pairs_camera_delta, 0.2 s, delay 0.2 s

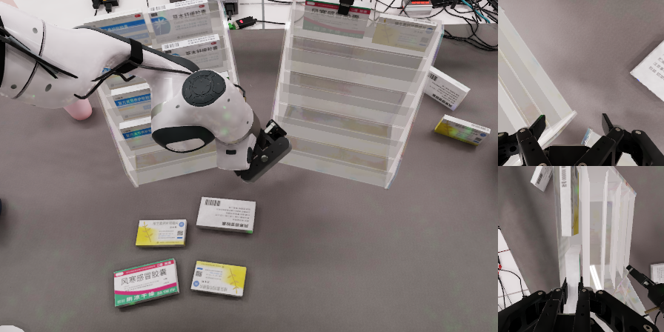R 196 -330 726, -2 46 89, -30 85 -44, 18. L 40 -19 881, 32 31 90, -75 65 5, 89. Camera 799, -4 -52 -86

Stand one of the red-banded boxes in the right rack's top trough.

R: position x=+1 y=+0 z=+1 rotation rx=+0.0 ry=+0.1 rz=+0.1 grip=+7 | L: position x=-1 y=+5 z=+7 rotation rx=-0.5 ry=-0.5 rz=+0.4 grip=-1
